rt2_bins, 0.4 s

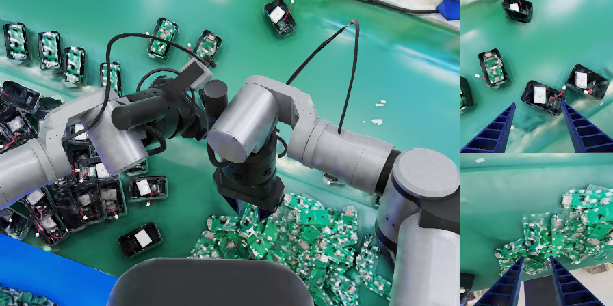R 253 -73 59, -33 -6 -94, -33 -93 17, 39. L 463 17 66, 43 -48 -77, -74 -67 0, 68. Camera 137 -38 1142, 21 0 -98, 1 -100 0

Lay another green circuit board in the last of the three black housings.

0 128 128 128 128 128 128 156 123 123 128 128 128 122 84
